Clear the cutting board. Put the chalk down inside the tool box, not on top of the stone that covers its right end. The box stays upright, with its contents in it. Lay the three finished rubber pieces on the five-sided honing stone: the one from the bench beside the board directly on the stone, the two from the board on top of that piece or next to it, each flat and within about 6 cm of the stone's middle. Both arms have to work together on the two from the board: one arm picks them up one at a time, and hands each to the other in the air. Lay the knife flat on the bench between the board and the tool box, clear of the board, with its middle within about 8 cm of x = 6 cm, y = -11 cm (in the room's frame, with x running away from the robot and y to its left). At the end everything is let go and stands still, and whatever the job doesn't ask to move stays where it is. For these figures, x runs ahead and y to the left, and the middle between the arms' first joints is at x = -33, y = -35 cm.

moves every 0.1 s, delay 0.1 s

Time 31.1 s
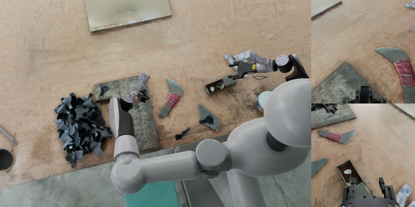C573 R595814393419558509512501599057e693796325 L486827370531579552583504445023e476739266

R444498479501476499495e474487546 L566492495499513498490
R444498478501476500500e469484547 L567492496499514498490
R446499478502475499495 L567490498500514498490
R444498477501475499500 L566489499500514498490
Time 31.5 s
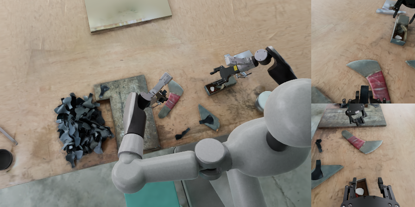C573 R573815383422559480476501597052e681791343 L513825367542580544571501430023e476741267

R448498480501478500495 L559489500501513499490
R454498483501481500500e457476530 L553489500501511499490
R468498488501487500500e472476524 L537492500501508499490e501512511
R481499495502492499500 L524493502501505499490e502512507
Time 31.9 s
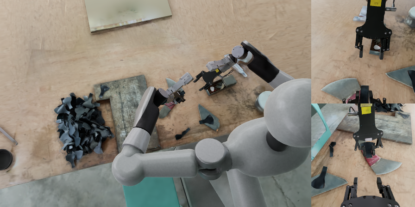C573 R554815374431559458449501586047e664785355 L535822366549579536558500419023e476744273

R492500498501497499500 L511497500
R497500499 L505497500
L501497501
L500497502
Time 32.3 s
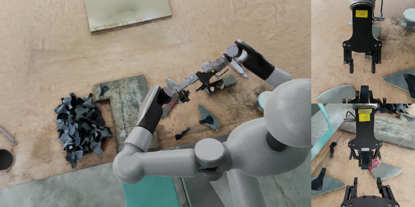C573 R550815373434560456445500583047e659782358 L539821366551579534556500417023e477746274

L500497502
L500497502
L500498502
L500498501
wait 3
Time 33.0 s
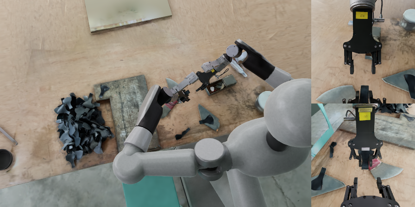C573 R550815373434560456445500583047e659782358 L539821366551579535556500417023e477746274

hold
R497501498
R495503495
R490507490500501500490
R486511486499502500490e500498502
R487510485499501501491e500495504
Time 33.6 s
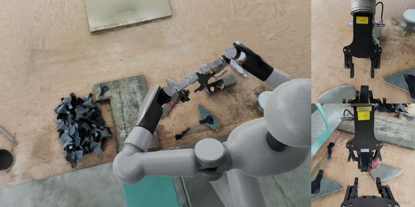C573 R547817371433560457446500584041e659782357 L539821367551579535556500417023e477746274

R492510491
R494505494
R496503496
R498502499499500500465
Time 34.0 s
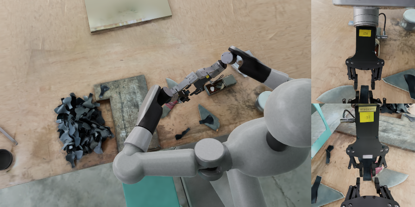C573 R544820368432560458447499585035e658782358 L539821367551579535556500417023e477746274

R499502499499500500465e502493505
R499501498500500500478e502493506
R501501500501500499482
R501500500500500500482
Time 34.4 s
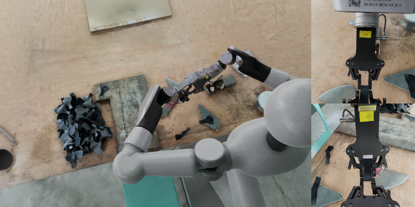C573 R543820367432560457447500585019e659780359 L539821366551579535556500417023e477746274

R500501500500500500482
hold
hold
L501500500500501500516
L501500500500501500516
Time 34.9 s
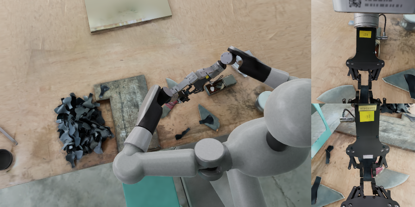C573 R543820367432560458447500585019e659780359 L539821366551579535556500417023e477746274

L500500500500500500514
L498501500
L498501500
hold
